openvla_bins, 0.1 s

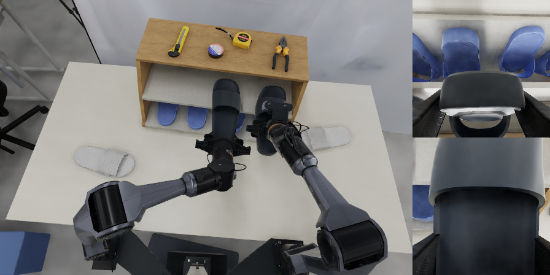R 210 -29 810, 8 -14 99, 99 14 -6, 76. L 55 1 786, 8 -41 91, -99 -13 3, 65. Camera 893, 3 -42 -91

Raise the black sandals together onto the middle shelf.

133 120 132 126 128 128 92 133 120 132 127 128 128 63
